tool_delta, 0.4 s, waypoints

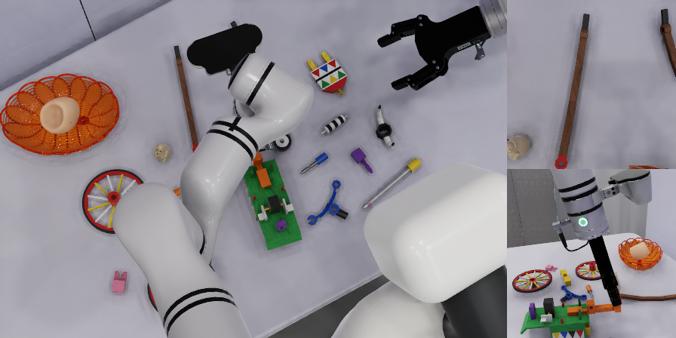R 201 1033 523, -85 48 -21, -23 2 97, 64. L -11 1129 463, -7 97 25, 94 -2 35, 21. Camera 1205, 0 94 33, 100 0 0

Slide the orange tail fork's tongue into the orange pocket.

R500500500 L495497498501500500479
